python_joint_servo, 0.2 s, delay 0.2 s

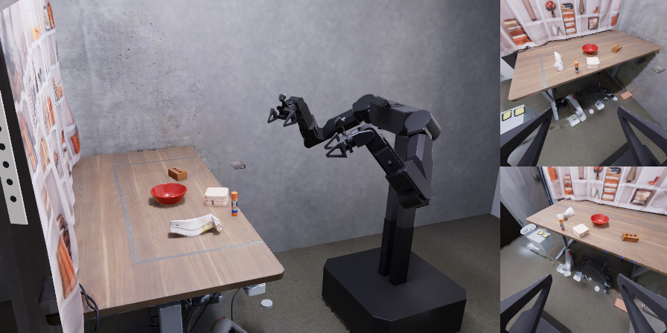R joints -46 39 13 -110 -56 -7 77, 623 -247 280, 80 38 -47, 43 -90 0, 99. L joints 46 -37 -12 111 55 6 -79, 621 241 281, 79 -39 -46, -45 -89 0, 99. Torso joints 80. Base. Camera 1522 1700 829, -34 -88 -34, -93 36 0
right.servo_j([-0.811, 0.686, 0.233, -1.927, -0.979, -0.119, 1.349])
right.gripper.move(0.099)
left.servo_j([0.804, -0.654, -0.207, 1.935, 0.962, 0.098, -1.373])
left.gripper.move(0.099)
torso.move(0.080)
base.move(0.000, 0.000, 0.000)

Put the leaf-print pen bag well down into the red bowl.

base.move(0.018, -0.007, 0.000)
